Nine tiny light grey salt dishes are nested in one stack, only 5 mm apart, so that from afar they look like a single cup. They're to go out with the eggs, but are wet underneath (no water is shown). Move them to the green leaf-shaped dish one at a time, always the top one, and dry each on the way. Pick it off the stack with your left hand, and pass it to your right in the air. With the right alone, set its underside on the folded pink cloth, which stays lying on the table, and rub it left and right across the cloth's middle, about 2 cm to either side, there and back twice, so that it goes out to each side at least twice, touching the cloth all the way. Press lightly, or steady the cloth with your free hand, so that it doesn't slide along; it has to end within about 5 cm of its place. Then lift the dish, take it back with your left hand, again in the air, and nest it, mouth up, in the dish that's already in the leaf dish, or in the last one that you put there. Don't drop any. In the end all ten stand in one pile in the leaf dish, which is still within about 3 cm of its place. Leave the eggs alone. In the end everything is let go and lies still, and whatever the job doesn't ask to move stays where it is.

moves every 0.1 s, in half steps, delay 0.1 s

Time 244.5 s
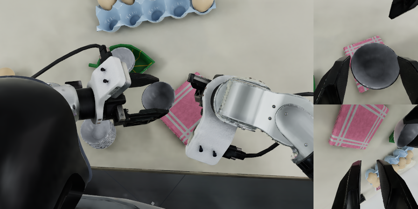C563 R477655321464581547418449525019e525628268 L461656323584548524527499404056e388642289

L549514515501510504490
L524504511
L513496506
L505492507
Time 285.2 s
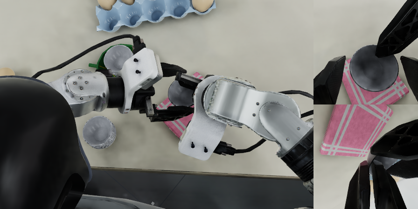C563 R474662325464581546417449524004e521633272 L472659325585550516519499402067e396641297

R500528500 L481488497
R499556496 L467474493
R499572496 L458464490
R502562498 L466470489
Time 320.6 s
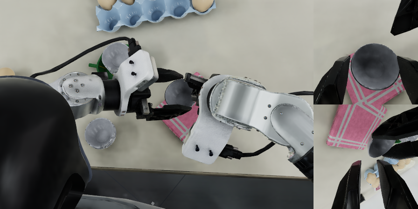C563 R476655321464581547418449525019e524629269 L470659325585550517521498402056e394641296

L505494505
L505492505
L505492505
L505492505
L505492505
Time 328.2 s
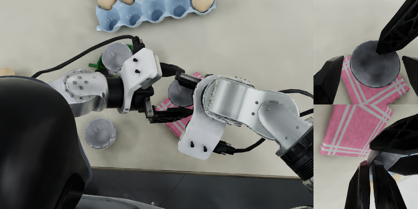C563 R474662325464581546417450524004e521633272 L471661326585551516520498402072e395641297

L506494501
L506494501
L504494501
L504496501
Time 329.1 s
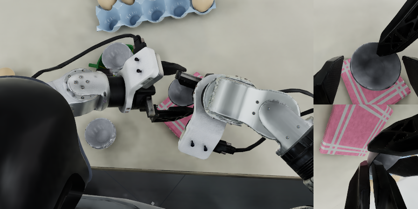C563 R474662325464581546417450525004e521632272 L472660326585550517520499402072e396641297

L500500500500500500473
L500500500500500500485
L500500500498500500490
L500500500500500500490
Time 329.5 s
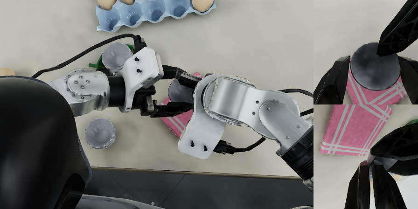C563 R474661325464581546417450525004e521632272 L472660326585550517520499402056e396641297

L500500498500500500490
R498502498500500500516
R500502498500500500516
R500502500500500500512
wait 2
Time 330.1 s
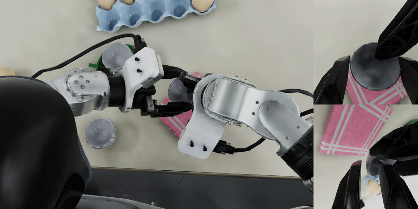C563 R474661325464581546417449525019e522632272 L472660326585550517520500402056e396641297

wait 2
R507486489
R513470480
R515460476 L484498514500494500490
R511460480 L471496526500488500490
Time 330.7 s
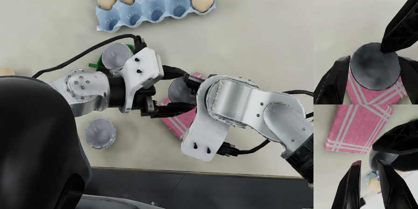C563 R476659323465581546417450525019e523631271 L472660326585550517520500402056e395641297

R504474487 L439492555500474500490
R501488494 L416490574500464498490
L400492591500458498490
L400490595499456496490
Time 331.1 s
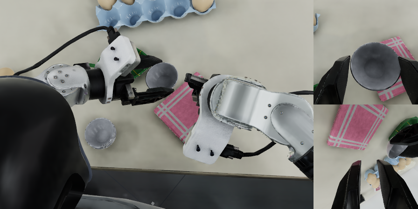C563 R477655321464581547417449524019e524628270 L460660336580552531536500407056e391640294

L407496588499460496490
L412504579500462498490
L435510558502472498490
L453512541502482500490
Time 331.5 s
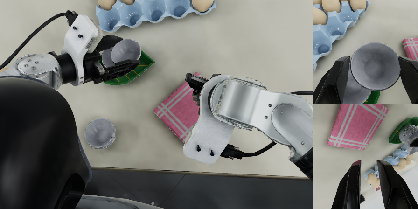C563 R477655321464581546417449525019e525628269 L445660350571551549557498418056e387639292

L475506524502490500490
L488500512
L495496505
L496498503
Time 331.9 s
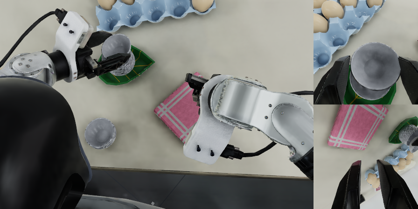C563 R477655321464581546417449525019e525628269 L441662354568551553562498421056e387639292

L498498502
L498498502
L498498502
hold
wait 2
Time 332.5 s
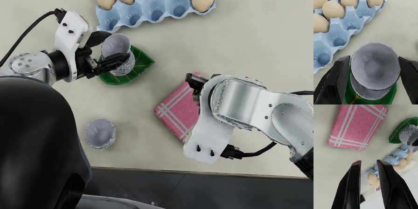C563 R477655321464581546417449525019e525628269 L440662354568550553562499422056e386639291

L496504499
L493508495
L491520493
L493528493
L497524496
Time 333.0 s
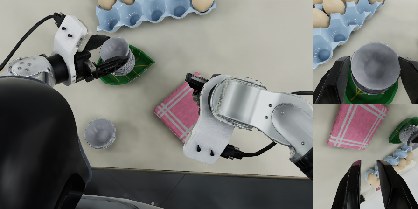C563 R477655321464581546417449525019e525628269 L439664353568550554563499422056e386639290

L502520498
L504512497
L504508497
L503506495498502498514
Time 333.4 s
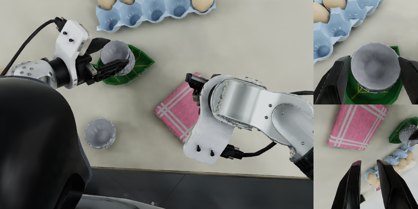C563 R477655321464581546417449525019e525628269 L438666353568550554563500422056e386640289

L503504495498502498513
L503504495498500500508
L501506496
L501504496
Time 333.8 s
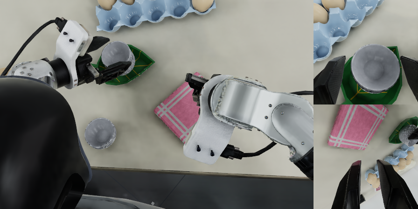C563 R477655321464581546417449525019e525628269 L439666353568550554562499422067e386640289

hold
L502488498
L500476500
L496462482500502498500
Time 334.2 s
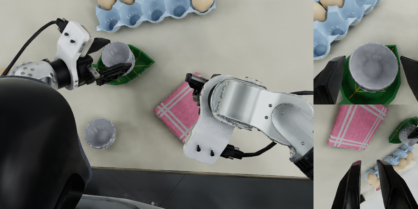C563 R477655321464581546417449525019e525628269 L439667353568551553562499422067e386640289

L491452467502504498500
L484468428502508498500
L478486402502510500500
L476498388504512499500
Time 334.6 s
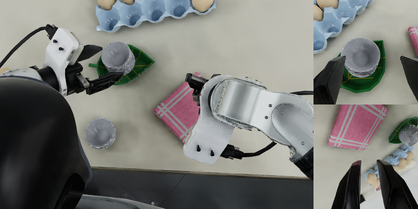C563 R477655321464581546417449525019e525628269 L437662346569551551561498420067e382639286

L481498394508512497500
L483508407507512495500
L485514419510512497500
L489514449510508499500
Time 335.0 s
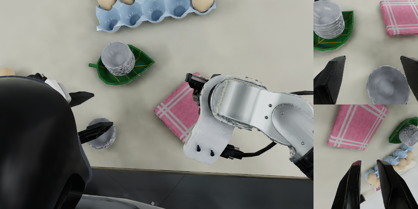C563 R477655321464581546417449525019e525628269 L431667323572552545555496417067e374636266

L496512468508506499500
L498506488506504499500
L499508492
L499506494
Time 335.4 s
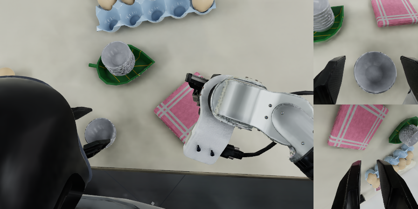C563 R477655321464581546417449525019e525628269 L430668318574549546553500415067e373635259

L499506494
L499506496
L499506494
L497504496
hold
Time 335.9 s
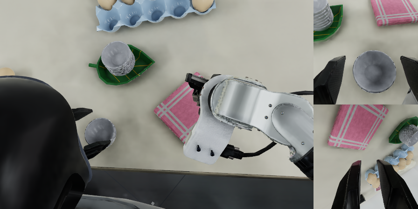C563 R477655321464581546417449525019e525628269 L430669318574550545552500415067e374635258

hold
hold
L500508500
L500518502
L500522500
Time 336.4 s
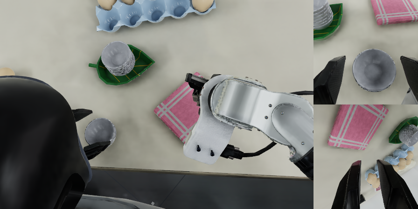C563 R477655321464581546417449525019e525628269 L430669317574550545552499415067e374635258

L502520500
L502510500
L502504502
hold
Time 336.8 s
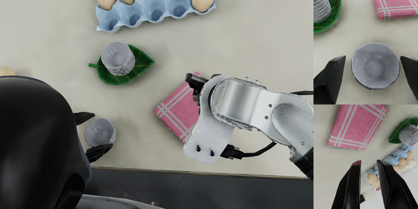C563 R477655321464581546417449525019e525628269 L430672317574550545553499415067e374636258

hold
hold
hold
L502500500500500500478
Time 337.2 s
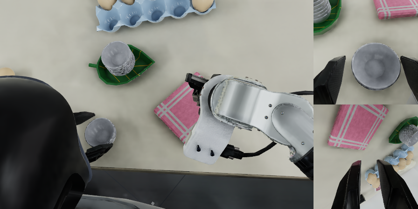C563 R477655321464581546417449525019e525628269 L430672318574550545553499415067e375636258

L502500500500500500478
L502500500500500500488
L502500500500500500490
L502500500500500500490
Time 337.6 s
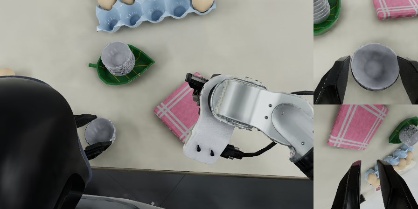C563 R477655321464581546417449525019e525628269 L430672317574550545552499415056e374636258

L500500500500500500490
L500480500
L500460500
L512436502500506500490
L525426505500512500490
L570440512500522498490
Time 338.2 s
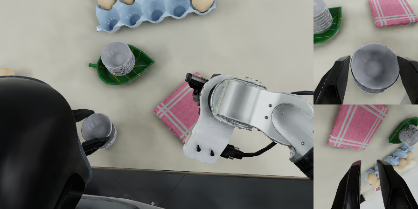C563 R477655321464581546417449525019e525628269 L432665318575550543550500413056e374634262

L608460519498526498490
L630492518494530501490
L631520510489530506490
L619534512487526508490
